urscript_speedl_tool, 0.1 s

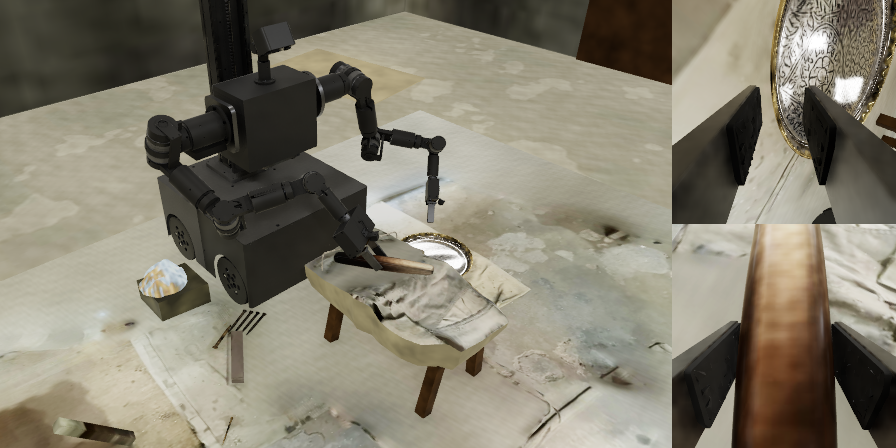R 127 1072 1377, 62 74 -24, -31 -5 -95, 49. L 388 1354 2015, -6 79 -61, -8 -61 -79, 24. Camera 1425, 0 56 83, 100 0 0

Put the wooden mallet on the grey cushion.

speedl(in_tool([-0.006, -0.214, 0.020, 0.16, 0.09, -0.19]), a=5) # right
rq_move(234) # right
speedl(in_tool([0.000, 0.000, 0.000, 0.00, 0.00, 0.00]), a=5) # left
rq_move(183) # left
